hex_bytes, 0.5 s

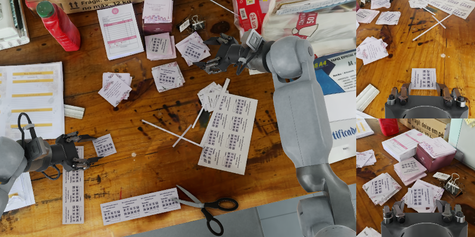R 62 1177 467, -64 71 30, 43 1 90, 69. L -216 1190 202, 60 76 24, 37 0 -93, 54. Camera 1200, 0 97 23, 100 0 0

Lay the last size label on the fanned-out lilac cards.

8A574F4727F98057FB3C4A854C18038368087B679A
